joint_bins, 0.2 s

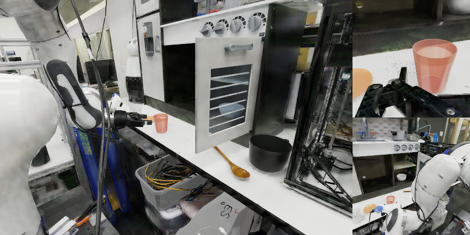R joints 63 37 -12 -119 -94 114 -27, 549 317 76, 90 -39 -21, -39 -92 1, 88. Camera 63 -335 384, 67 65 -35, 69 -73 -3

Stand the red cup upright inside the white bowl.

127 128 128 129 127 128 128 255
